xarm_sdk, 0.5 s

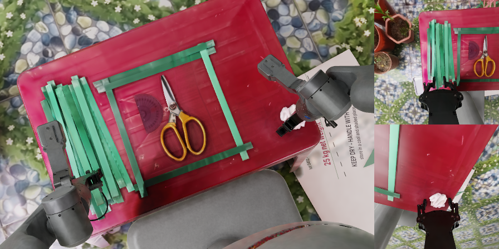R 279 -260 12, 4 1 -100, 39 -92 0, 70. L 313 236 117, 34 1 -94, 1 -100 -1, 25. Camera 164 55 1179, 16 -6 -98, -36 -93 0
right.set_servo_cartesian([278.6, -259.9, 11.7, 179.9, -2.2, 23.2])
right.set_gripper_position(850)
left.set_servo_cartesian([313.0, 235.8, 117.1, -179.7, -19.8, 0.4])
left.set_gripper_position(306)

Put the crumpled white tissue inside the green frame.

right.set_servo_cartesian([277.4, -260.7, 14.5, 179.9, -2.0, 23.2])
right.set_gripper_position(434)
left.set_servo_cartesian([313.0, 235.8, 117.0, -179.7, -19.8, 0.4])
left.set_gripper_position(310)
